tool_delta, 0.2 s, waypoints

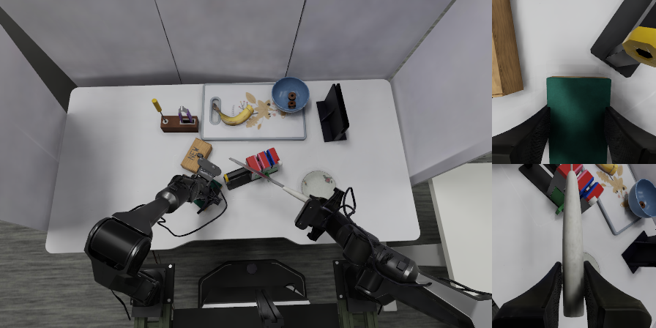R 181 813 147, -28 77 58, 45 -43 78, 19. L -122 973 217, 15 97 21, 83 -1 -56, 50. Camera 998, 0 95 30, 100 0 0

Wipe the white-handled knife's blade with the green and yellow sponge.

R519525511504489508481 L499500500500499500531
